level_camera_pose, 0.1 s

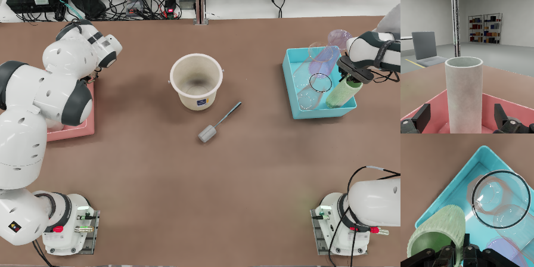R 544 857 545, -1 100 2, -71 -3 71, 9. L -627 901 499, -74 20 -64, -65 0 76, 86. Camera 1057, -2 94 35, 100 2 0
R636714386499600502429497571009 L343725375426520436435500576086

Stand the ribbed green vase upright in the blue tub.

R635719388498600501430497571000
